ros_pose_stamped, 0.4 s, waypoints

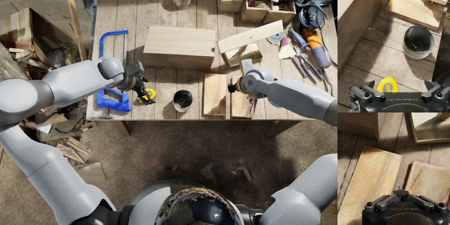R 534 -243 47, 30 7 -95, 21 -98 -1, 2. L 498 110 100, 12 -44 -89, -94 -33 4, 101. Camera 67 42 1169, 30 0 -95, 0 -100 0
right_pose: {position: {x: 0.5341, y: -0.2435, z: 0.0471}, orientation: {x: -0.982, y: -0.105, z: -0.154, w: 0.020}}
right_gripper: {position: 0.0016}
left_pose: {position: {x: 0.4979, y: 0.1101, z: 0.1001}, orientation: {x: 0.796, y: -0.559, z: 0.179, w: 0.149}}
left_gripper: {position: 0.1008}

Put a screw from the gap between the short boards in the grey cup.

right_pose: {position: {x: 0.5117, y: -0.1897, z: 0.0784}, orientation: {x: -0.981, y: -0.108, z: -0.159, w: 0.017}}
right_gripper: {position: 0.0002}
left_pose: {position: {x: 0.4978, y: 0.1103, z: 0.1000}, orientation: {x: 0.796, y: -0.559, z: 0.179, w: 0.149}}
left_gripper: {position: 0.1018}
